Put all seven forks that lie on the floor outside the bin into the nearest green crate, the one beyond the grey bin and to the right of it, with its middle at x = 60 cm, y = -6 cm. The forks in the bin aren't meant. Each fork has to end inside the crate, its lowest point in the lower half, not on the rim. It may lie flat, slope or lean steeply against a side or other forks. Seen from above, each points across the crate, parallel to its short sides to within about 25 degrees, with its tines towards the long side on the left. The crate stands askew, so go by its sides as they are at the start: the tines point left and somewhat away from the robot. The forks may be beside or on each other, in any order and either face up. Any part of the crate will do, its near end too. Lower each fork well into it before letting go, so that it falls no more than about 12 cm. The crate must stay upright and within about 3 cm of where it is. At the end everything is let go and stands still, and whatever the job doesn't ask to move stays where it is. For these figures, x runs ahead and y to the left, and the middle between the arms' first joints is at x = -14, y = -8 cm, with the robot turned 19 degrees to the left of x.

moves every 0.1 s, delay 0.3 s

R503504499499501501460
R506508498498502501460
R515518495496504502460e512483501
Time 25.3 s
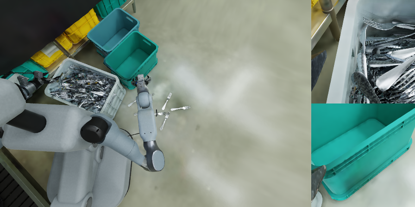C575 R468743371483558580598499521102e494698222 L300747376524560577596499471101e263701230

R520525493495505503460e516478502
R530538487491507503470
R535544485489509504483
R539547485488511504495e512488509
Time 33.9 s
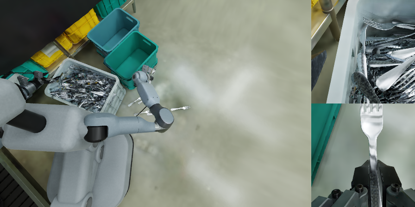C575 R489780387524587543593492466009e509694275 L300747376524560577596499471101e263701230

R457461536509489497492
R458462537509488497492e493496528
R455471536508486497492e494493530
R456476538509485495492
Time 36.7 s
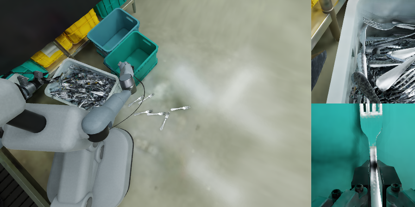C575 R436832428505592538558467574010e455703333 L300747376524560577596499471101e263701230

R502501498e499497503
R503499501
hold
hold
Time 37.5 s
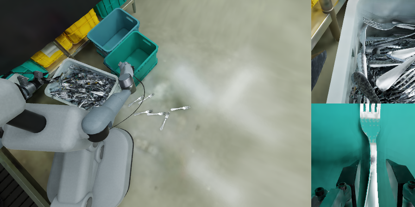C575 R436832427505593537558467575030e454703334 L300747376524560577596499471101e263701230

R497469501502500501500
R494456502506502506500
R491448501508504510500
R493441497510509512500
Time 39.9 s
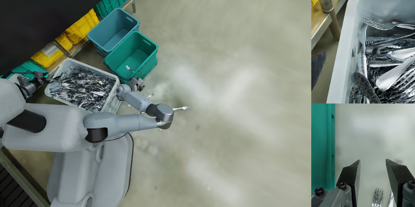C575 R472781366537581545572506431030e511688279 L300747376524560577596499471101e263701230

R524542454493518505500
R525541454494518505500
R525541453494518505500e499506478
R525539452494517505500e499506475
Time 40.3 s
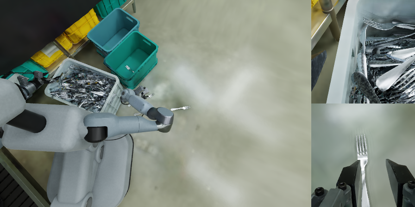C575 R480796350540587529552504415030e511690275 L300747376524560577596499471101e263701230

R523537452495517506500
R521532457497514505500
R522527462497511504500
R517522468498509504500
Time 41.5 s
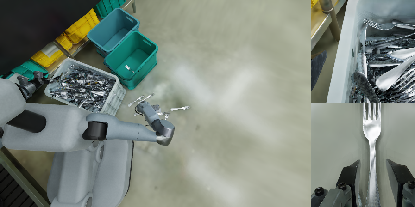C575 R499828313529596502507500400030e510691258 L300747376524560577596499471101e263701230

R499502497
R499502497
R499502497
R499501497
R499501498
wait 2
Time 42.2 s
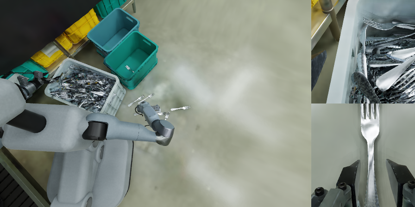C575 R499829313529596502507500400030e510692258 L300747376524560577596499471101e263701230

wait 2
R500505501
R500510503500501501500
R500507503
R502505503
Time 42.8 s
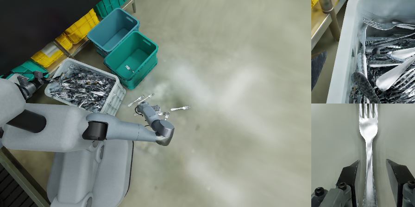C575 R499830312529596502506500400030e510692258 L300747376524560577596499471101e263701230

R501506504
R500507504e494511496
R501507503e494510495
R501507500
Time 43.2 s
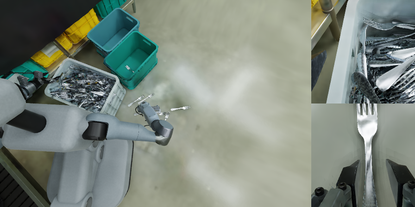C575 R499833312528596501505499400030e509695258 L300747376524560577596499471101e263701230

R502507500
R501505501
R501502502501501499470
R501500502501500499470
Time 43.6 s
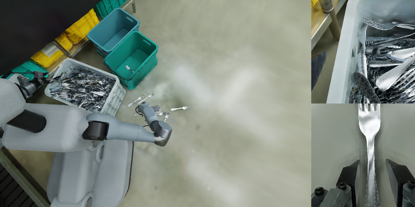C575 R499836313527596501505500400030e507698257 L300747376524560577596499471101e263701230

R500499502500500500482
R501499502500500500491
R501499502500500500491
R501500501500500500491
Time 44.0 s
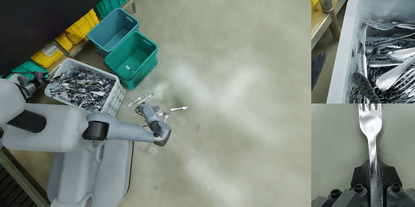C575 R499837313528596501505500400010e506699257 L300747376524560577596499471101e263701230

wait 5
R500494500
R500489500
R498478503
R495471503500498500491
R487463516501495500491
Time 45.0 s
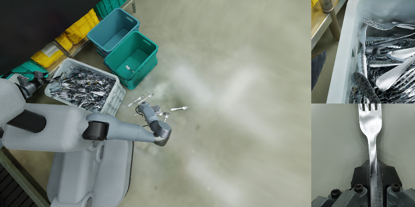C575 R499836313528596501505500400010e507698257 L300747376524560577596499471101e263701230

R480459526500492499491e505491502
R474457539502490500491e502497505
R471457543504490501491
R472457543504488500491
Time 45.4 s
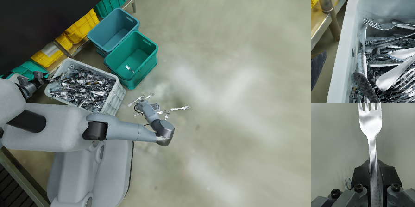C575 R498823316530596501509499400009e510692258 L300747376524560577596499471101e263701230

R472458544504487500491
R471459543504486500491
R471459543505486500491
R469459543506485500491
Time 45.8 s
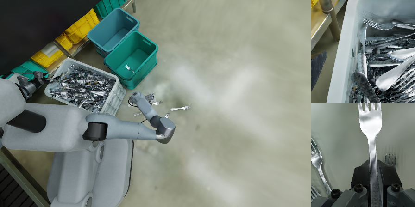C575 R487806332529595509524502403009e511691261 L300747376524560577596499471101e263701230

R470459543506485500491
R470459543506484500491
R470458544506483500491
R470459543506483500491
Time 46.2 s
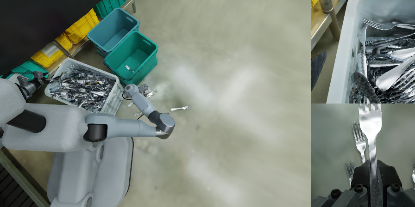C575 R477790349527594521544507410009e511691267 L300747376524560577596499471101e263701230

R470460544507483499491
R470461544507482498491
R469462544507480498491
R468466546507479497491
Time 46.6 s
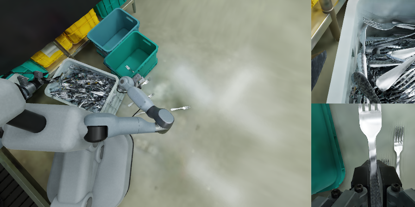C575 R465774367521592534564513424009e509693275 L300747376524560577596499471101e263701230

R468469548507479497492
R467478549507478495492
R468484551507476493492
R468499546506476493492
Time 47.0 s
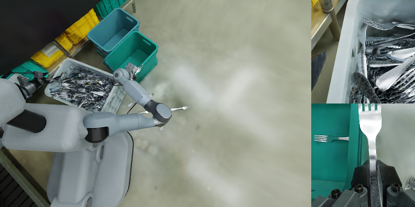C575 R452760385512587547584516448009e506696284 L300747376524560577596499471101e263701230

R473509544506477492492
R477526536504476491492e492494524
R480535532503475490492e493490525
R490547525500476487492
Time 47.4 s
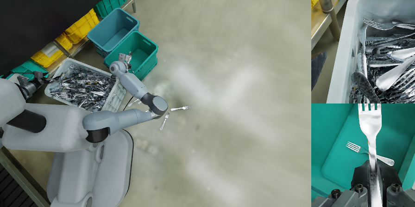C575 R439755405501581559598511483009e500698296 L300747376524560577596499471101e263701230

R491555521499475487492
R496561515497476487492
R501564511494477486492e483487535
R503564509492478485492e476485541
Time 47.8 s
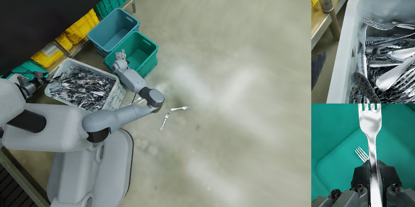C575 R430769418491579561598496521009e496696306 L300747376524560577596499471101e263701230

R507563509492479484492
R508562506491482485492
R509561503490485486492
R509553503492489489492
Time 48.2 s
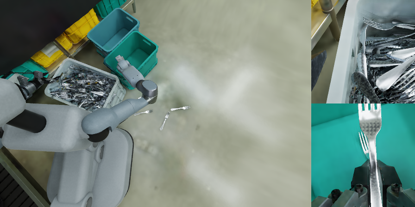C575 R427792422486585552585483551009e490693317 L300747376524560577596499471101e263701230

R509546503494492491492
R509539502496496493492
R507534499498498496492
R506527498
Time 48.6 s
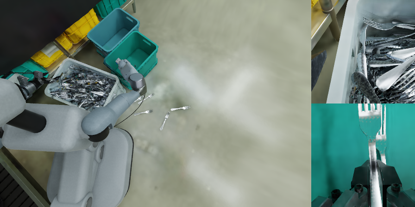C575 R428817424492593537565477573009e471696331 L300747376524560577596499471101e263701230

R506522497
R503515497
R501512496e489503502
R501507497499499499522e492500503
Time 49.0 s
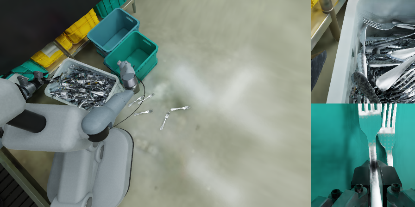C575 R429829424495594534561476575009e460701333 L300747376524560577596499471101e263701230

R502503500499499498522
R500500502500500500517
hold
hold
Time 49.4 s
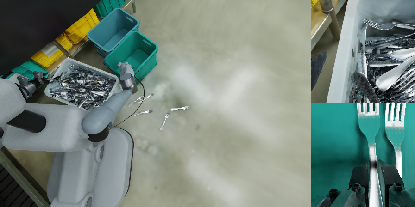C575 R430833423495594533561476576019e456702334 L300747376524560577596499471101e263701230

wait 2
R500495499
R500490499
R499477502
R496467502
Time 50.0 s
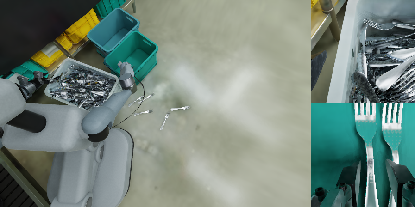C575 R430833424495594534561476575029e455702334 L300747376524560577596499471101e263701230

R495454502505503504500
R493445501509506508500
R492440494512510511500
R490437491514514514500
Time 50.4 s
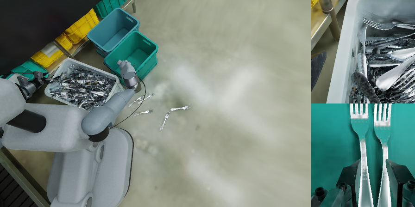C575 R431823424496594535562475574029e466696333 L300747376524560577596499471101e263701230

R491441481514516515500
R495444475514518515500e542495456
R496448467513520515500e535496457
R498450463511520514500
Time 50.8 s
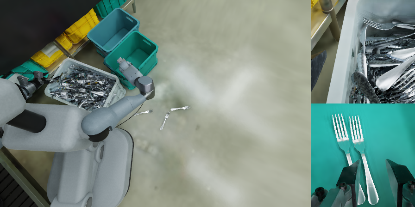C575 R433799423492584553579473555029e487690321 L300747376524560577596499471101e263701230

R499457456509521514500
R501460453508523513500
R503469447504523513500
R504475445503523514500
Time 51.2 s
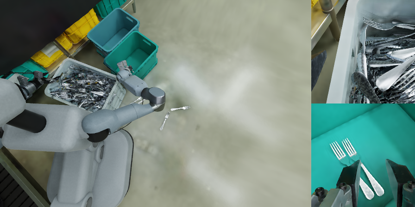C575 R436777411496571570596483522029e501689303 L300747376524560577596499471101e263701230

R509486443501524513500e507508468
R510497439499524514500e505509469
R512510439496523514500
R514519441494522513500
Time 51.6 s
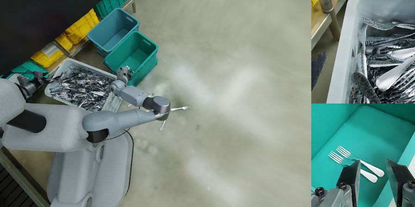C575 R441765391511566574599501485029e507689290 L300747376524560577596499471101e263701230

R515528445493522511500
R515534447492521510500
R514539450490519510500
R515541453489519509500e499508478
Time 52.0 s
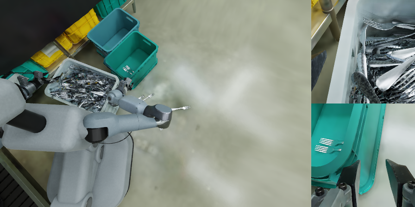C575 R448769368523573565586517451029e509691280 L300747376524560577596499471101e263701230

R517542457489518507500e497511478
R516545455488518507500
R516546457487517507500
R516546459487516506500
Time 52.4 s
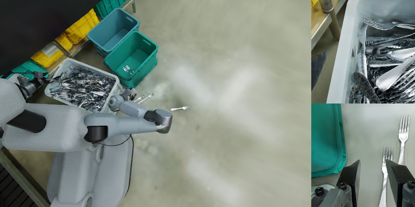C575 R454785348528584547565519427029e509694273 L300747376524560577596499471101e263701230

R517545463489515505500e493514480
R515545463489515504500e490518477
R513542465491514503500
R510538471494512502500
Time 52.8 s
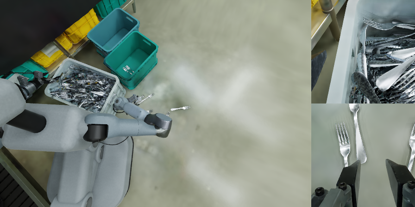C575 R460803331527593524544510411029e508697267 L300747376524560577596499471101e263701230

R508533478496509501500
R505529484497507500500e484520483
R503523491499505499500e483521482
R500519493499504500500
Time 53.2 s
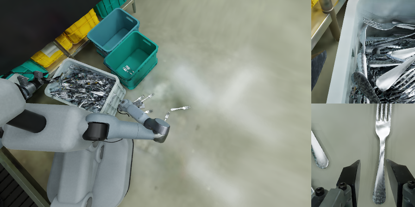C575 R464819319526596509527502404029e504703261 L300747376524560577596499471101e263701230

R501514496
R500510498
R499506498e492509491
R499503498e493507491
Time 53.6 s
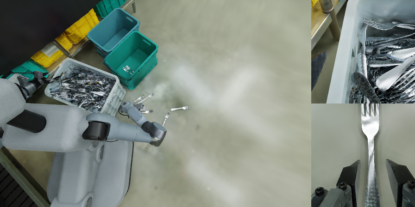C575 R465827316527596506521500402029e500709256 L300747376524560577596499471101e263701230

R500502497
R500501498
hold
hold
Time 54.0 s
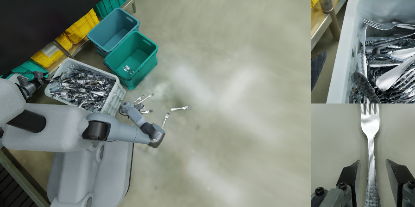C575 R465829316526596506521500402029e497711254 L300747376524560577596499471101e263701230

R501506500
R502510501
R502507501
R501506502e490509492
R500507503e488511490
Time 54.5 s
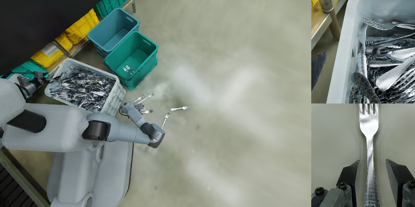C575 R465830315526596506521500402029e497712254 L300747376524560577596499471101e263701230

R500509498500502500500
R501508498
R500508500
R500508501
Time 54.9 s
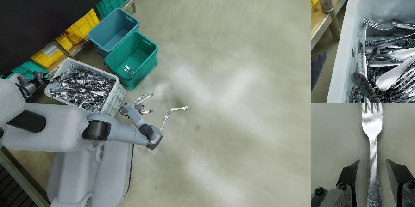C575 R466834316526596506521500402029e493715251 L300747376524560577596499471101e263701230

R500505501e491507493
R500501502500499500471e492506492
R500501499500500500471
R501501499500501499482
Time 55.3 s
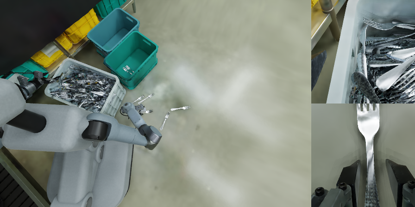C575 R466837316527596506520500402029e492717251 L300747376524560577596499471101e263701230

R500501499500501500492
R500500500500500500492
R500500500500500500492
hold
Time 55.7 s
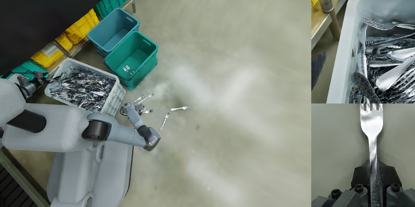C575 R466837316527596506520500402009e490718249 L300747376524560577596499471101e263701230

hold
R501495499
R501489499
R499476501
R498466503
R496455513503496501492e511486492
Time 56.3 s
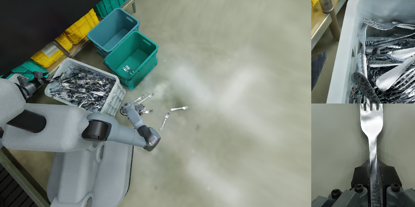C575 R466837316527596506520500402009e490718249 L300747376524560577596499471101e263701230

R493448520504493501492e512484494
R490444530506491502492
R490444537507488501492
R489445543508487501492
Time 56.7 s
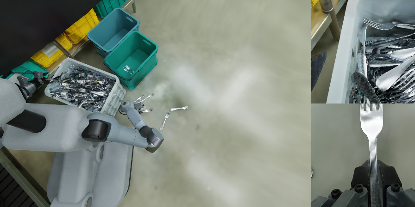C575 R466822318527596507524500403009e495712247 L300747376524560577596499471101e263701230

R487447545509486501492
R487449547509486500492
R486450547509485500492
R485451550509484499492
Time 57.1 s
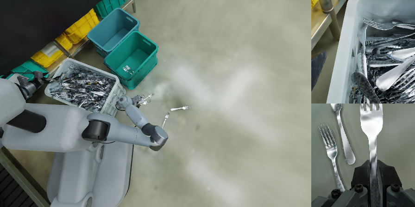C575 R463801331524595520540509409009e501706251 L300747376524560577596499471101e263701230

R486453550509484498492
R484455552510484498492
R484456551509483498492
R483457552509482497492e502497528
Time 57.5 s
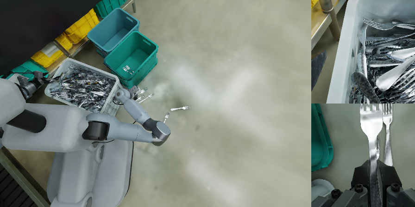C575 R457783350519592534559518421009e504703258 L300747376524560577596499471101e263701230

R482459554510482496492
R482464555509481495492
R481467556509480495492
R480473558509479494492
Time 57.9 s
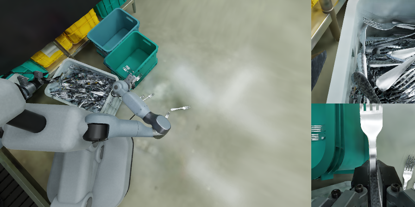C575 R450766370511586549578523442009e504702268 L300747376524560577596499471101e263701230

R480479559509477492492
R480492554508477492492
R482503548507478492492
R483521539504477491492e499488529
